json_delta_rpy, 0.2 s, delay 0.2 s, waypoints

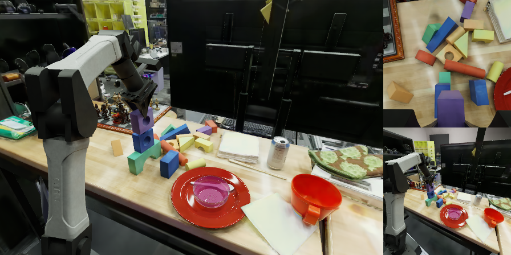R 397 119 232, 47 -4 -88, -7 -100 0, 32. Camera -88 -338 537, 77 41 -49, 47 -88 1

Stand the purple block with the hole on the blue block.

{"arm": {"position": {"x": 7.7, "y": 8.0, "z": -5.4}, "rotation": {"roll": 0.3, "pitch": -0.2, "yaw": 0.7}, "grip": 0.00}}
